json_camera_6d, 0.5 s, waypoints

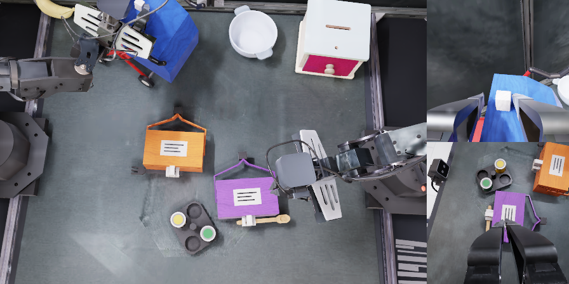R 112 86 718, -64 35 68, -22 -94 27, 0. L -155 -276 793, 30 -77 56, 90 42 10, 33. Camera 939, 1 -26 -97
{"right": {"position": [0.112, 0.086, 0.718], "rotation": [-0.732, -0.021, -0.681, -0.223, -0.937, 0.269], "gripper": 0.000}, "left": {"position": [-0.155, -0.276, 0.793], "rotation": [0.315, -0.471, -0.824, 0.900, 0.425, 0.101], "gripper": 0.033}}

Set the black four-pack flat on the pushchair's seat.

{"right": {"position": [0.174, 0.063, 0.688], "rotation": [-0.677, -0.042, -0.735, -0.224, -0.939, 0.261], "gripper": 0.000}, "left": {"position": [-0.135, -0.180, 0.743], "rotation": [0.196, -0.441, -0.876, 0.661, 0.719, -0.214], "gripper": 0.034}}
